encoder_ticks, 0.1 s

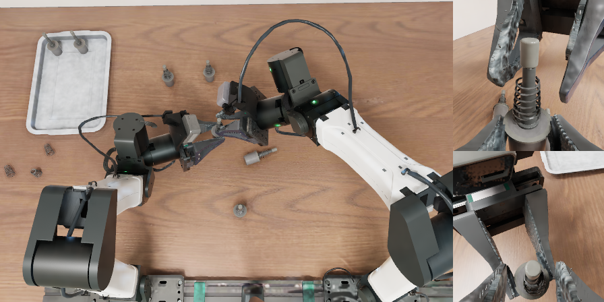R joints 28 103 74 -23 -48 -39, 327 63 175, 2 84 -54, 100 -6 -7, 36. L joints -4 96 28 49 64 15, 322 80 137, 35 -92 -16, -93 -36 5, 26. Camera 28 39 888, 32 2 -95, 0 -100 -2
2370,3223,2886,1786,1501,1602,36,2004,3144,2364,2600,2777,2215,26

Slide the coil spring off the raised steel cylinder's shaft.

2370,3223,2887,1786,1501,1602,36,2004,3139,2362,2620,2794,2218,0
